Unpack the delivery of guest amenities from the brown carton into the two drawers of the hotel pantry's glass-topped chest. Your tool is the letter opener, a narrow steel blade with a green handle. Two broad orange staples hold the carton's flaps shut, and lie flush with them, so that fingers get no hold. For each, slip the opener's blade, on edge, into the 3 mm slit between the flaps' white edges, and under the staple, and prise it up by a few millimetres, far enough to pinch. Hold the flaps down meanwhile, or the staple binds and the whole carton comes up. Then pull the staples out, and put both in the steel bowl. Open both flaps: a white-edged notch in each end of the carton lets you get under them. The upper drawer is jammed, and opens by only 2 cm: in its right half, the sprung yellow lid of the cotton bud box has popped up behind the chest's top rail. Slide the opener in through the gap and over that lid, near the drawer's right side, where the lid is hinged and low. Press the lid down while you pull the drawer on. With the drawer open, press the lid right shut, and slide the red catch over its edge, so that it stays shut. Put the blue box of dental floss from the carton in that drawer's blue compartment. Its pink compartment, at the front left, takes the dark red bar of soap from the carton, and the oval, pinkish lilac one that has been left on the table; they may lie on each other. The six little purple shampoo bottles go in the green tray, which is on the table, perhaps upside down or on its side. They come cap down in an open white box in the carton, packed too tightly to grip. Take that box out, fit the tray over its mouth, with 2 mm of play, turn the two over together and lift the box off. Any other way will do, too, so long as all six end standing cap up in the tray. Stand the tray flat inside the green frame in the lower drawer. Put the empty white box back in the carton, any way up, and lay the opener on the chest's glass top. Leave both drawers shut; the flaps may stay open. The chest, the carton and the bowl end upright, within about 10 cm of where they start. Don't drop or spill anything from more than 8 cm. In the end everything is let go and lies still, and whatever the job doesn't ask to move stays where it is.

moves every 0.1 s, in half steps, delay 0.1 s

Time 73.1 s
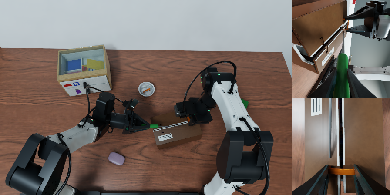C563 R541687320471594485482510598037 L501680312597523489524403501015

R496500498 L498532506493492510490
R496500498 L498534506491492511490
R496500500 L498534506491492511490
R496500500 L498534506491492511490
L498532506493492510490
L498534506493492510490
L498534506493492510490
L498534506493492510490
R498508500 L498534506491492511490
R498514500 L498534506491492511490
R498522498 L496538504493492512490
R498528498 L496542502495494514490
R500528494 L496542502495494514490
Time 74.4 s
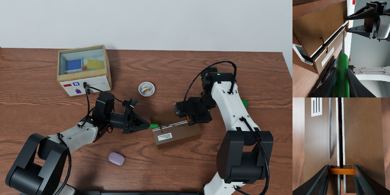C563 R540687320469594486482509598037 L501681313597524490524403502015

R506532492 L496540500497496512490
R527554488493498482490 L501516490504506502490
R551572489488500471490 L501518488502506504490
R559576485486500467490 L501520488504506504490
